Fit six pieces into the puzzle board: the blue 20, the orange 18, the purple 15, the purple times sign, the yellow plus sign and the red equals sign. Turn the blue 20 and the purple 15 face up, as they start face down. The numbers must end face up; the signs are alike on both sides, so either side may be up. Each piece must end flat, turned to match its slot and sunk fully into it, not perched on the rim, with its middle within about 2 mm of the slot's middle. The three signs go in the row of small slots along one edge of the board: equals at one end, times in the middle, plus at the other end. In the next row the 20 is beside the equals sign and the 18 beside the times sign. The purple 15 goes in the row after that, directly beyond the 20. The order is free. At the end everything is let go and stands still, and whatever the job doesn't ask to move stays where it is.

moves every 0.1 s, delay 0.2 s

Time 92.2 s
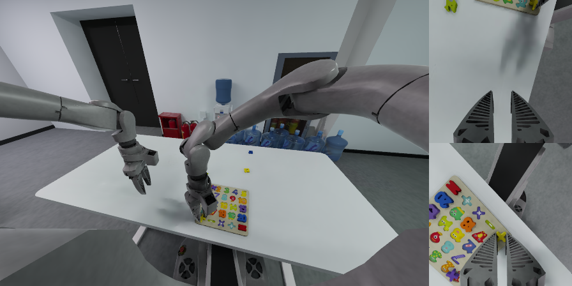C530 R490642334500600499417500444022e564521329 L422627360500600500501500400045e398492294 E500530

hold
hold
hold
hold
hold
R499499500
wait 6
R500501499
hold
R500502499
R500502499
R501502499
R501503500
R501503500
R501503500
R501503499
R501503500
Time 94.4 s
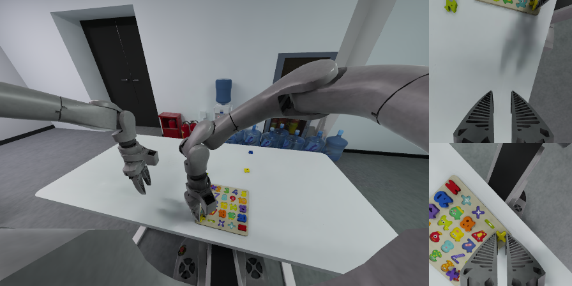C530 R490642334500600500417500444022e564521329 L422627360500600500501500400045e398492294 E500530

R501503500
R501502500
R501502499
R501502499
R501502499
R501502499
R501502499
R501502499
R502501499
R503500499
R502499499
R502498500
R502498500
R502498500
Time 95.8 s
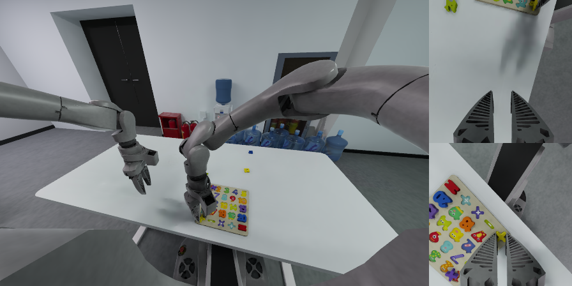C530 R490642334500600500417500444022e564521329 L422627360500600500501500400045e398492294 E500530

hold
R501499500
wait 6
R501500500
R501501500
hold
hold
R500502500
R500503499
R500503499
R499503499
R499502500
